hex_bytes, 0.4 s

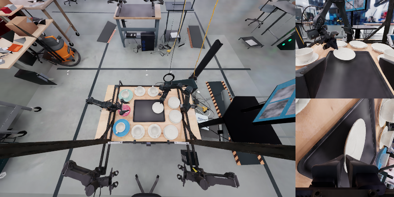R 169 1005 389, -38 64 -66, -33 -77 -55, 3. L -211 868 290, 100 5 6, 6 1 -100, 80. Camera 1055, 0 91 41, 100 0 0

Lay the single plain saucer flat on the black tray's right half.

8067C785A873808814CEC800800800800800800000
